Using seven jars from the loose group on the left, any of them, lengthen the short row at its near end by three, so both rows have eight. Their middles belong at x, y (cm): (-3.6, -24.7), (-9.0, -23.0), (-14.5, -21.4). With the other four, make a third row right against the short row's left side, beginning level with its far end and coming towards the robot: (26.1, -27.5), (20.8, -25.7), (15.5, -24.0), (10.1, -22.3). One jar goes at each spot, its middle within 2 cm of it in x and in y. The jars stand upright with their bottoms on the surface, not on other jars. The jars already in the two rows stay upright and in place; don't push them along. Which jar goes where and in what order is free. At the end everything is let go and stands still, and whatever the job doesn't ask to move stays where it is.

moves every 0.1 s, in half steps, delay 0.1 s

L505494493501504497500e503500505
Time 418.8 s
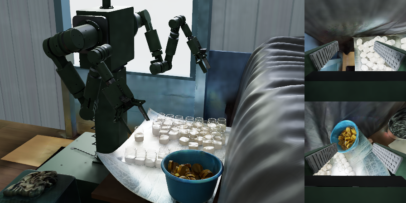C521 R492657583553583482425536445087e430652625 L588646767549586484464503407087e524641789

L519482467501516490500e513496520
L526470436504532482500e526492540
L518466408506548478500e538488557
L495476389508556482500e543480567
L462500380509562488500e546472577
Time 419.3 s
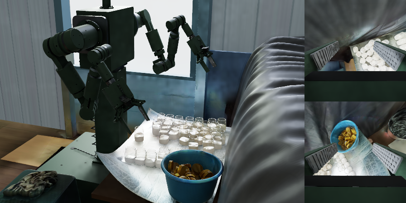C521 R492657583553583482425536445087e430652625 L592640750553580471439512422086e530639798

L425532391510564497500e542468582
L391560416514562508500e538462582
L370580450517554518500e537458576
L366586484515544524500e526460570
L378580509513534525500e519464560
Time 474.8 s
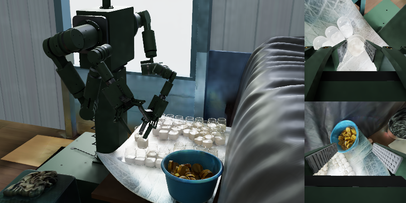C521 R492657583553583482425536445087e430652625 L489707673454585476453500588045e513639767

hold
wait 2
L501508493
L500518484
L501520481e476496477
L501520481e472496474
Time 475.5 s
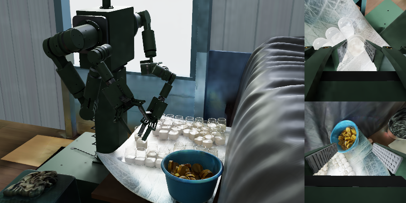C521 R492657583553583482425536445087e430652625 L489710671454585476453500588045e512638765

L495518482
L498518483
L500518484
L501512488
L501510490
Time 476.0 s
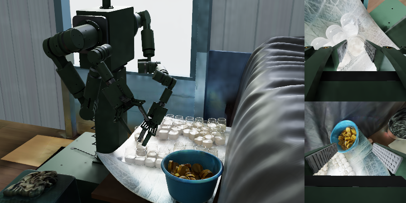C521 R492657583553583482425536445087e430652625 L489715666454585476453500588045e508636759

L501512488
L501506493
L500504500
L500506500
L500504500500500500514
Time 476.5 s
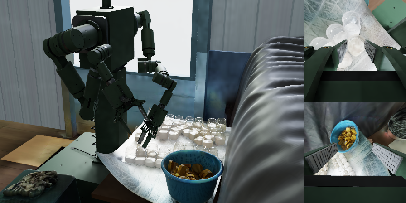C521 R492657583553583482425536445087e430652625 L489717664454585475453500588045e508634757

L500502500500500500512
L500502500500500500510
hold
hold
hold
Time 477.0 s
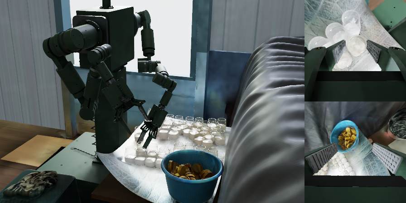C521 R492657583553583482425536445087e430652625 L489718664454585476453500588055e508634757

hold
L500488500
L500476500
L500474500
L500486500e490502499
L500486500500500500509e489502497
L497474499500500500509
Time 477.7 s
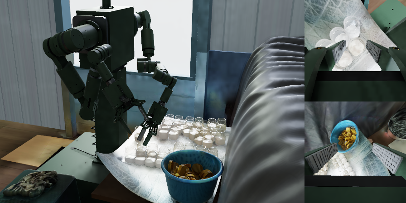C521 R492657583553583482425536445087e430652625 L489713664454585476453500588056e508634758

L500476500500500500507
L500490500
hold
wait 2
L500502513502504499500e501504506
L498506547501516497500e506516524
